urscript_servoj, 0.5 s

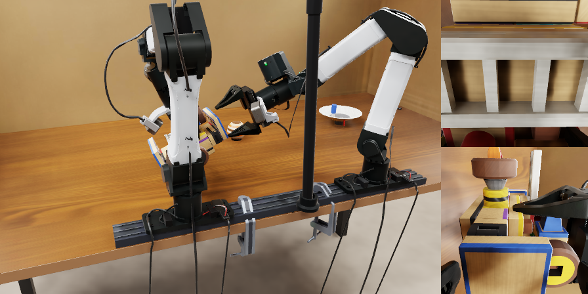R joints 46 80 38 14 -39 -106, 181 95 171, 0 93 -38, 9 37 92, 83. L joints 2 80 60 -76 23 -88, 200 183 141, -9 -40 -91, 100 -4 -8, 63. Camera -722 420 517, 87 -30 -40, -33 -95 -1
servoj([0.7948, 1.4037, 0.6569, 0.2444, -0.6879, -1.8452]) # right
rq_move(34) # right
servoj([0.0262, 1.3921, 1.0526, -1.3287, 0.4028, -1.5334]) # left
rq_move(87) # left

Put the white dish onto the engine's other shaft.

servoj([0.7413, 1.3375, 0.6272, 0.1688, -0.7302, -1.8985]) # right
rq_move(32) # right
rq_move(195) # left
